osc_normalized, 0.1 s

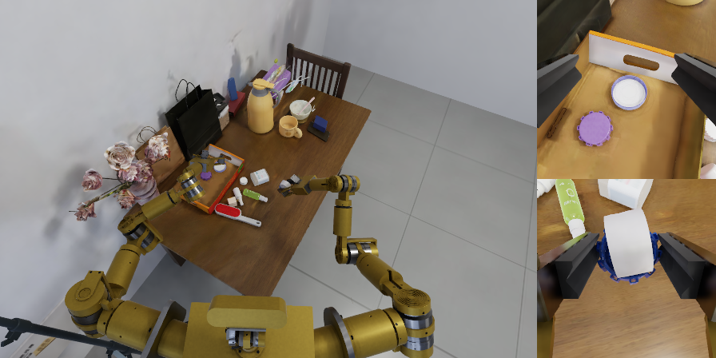R 639 -103 119, 44 45 -77, 76 -65 5, 51. L 777 248 158, 76 -9 -64, -12 -99 0, 78. Camera -124 -40 1334, 55 1 -83, 3 -100 1

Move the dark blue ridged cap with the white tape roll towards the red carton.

[-0.032, 0.102, 0.020, -0.002, -0.024, 0.005, 0.16, 0.000, 0.000, 0.000, 0.000, 0.000, 0.000, -0.76]
